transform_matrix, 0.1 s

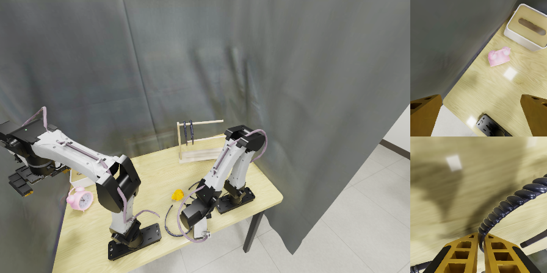R 5 -19 17, 36 20 -91, 13 96 27, 4. L 169 428 309, 30 35 -89, 62 -78 -9, 94. Camera -389 90 787, 72 -31 -62, -40 -92 0
right matrix: -0.923 0.131 0.362 0.005 0.215 0.955 0.204 -0.019 -0.319 0.266 -0.910 0.017; gripper: 0.004
left matrix: 0.723 0.622 0.301 0.169 0.525 -0.777 0.347 0.428 0.450 -0.093 -0.888 0.309; gripper: 0.094

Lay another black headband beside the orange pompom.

right matrix: -0.922 0.130 0.364 0.004 0.217 0.953 0.210 -0.018 -0.320 0.272 -0.908 0.021; gripper: 0.028
left matrix: 0.723 0.622 0.299 0.169 0.526 -0.778 0.345 0.428 0.448 -0.092 -0.889 0.309
